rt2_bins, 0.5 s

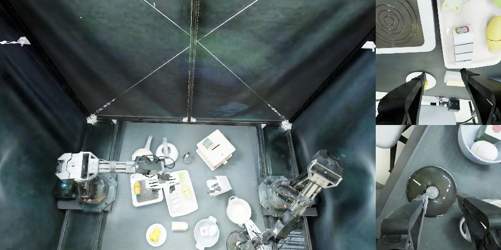R -217 -250 102, -18 48 -86, 87 48 8, 38. L -14 114 122, -25 -2 -97, 22 -97 -4, 49. Camera -196 14 1241, 44 0 -90, 2 -100 2

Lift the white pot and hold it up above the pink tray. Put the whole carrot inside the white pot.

0 146 131 134 138 122 90 112 136 177 129 122 151 117 51
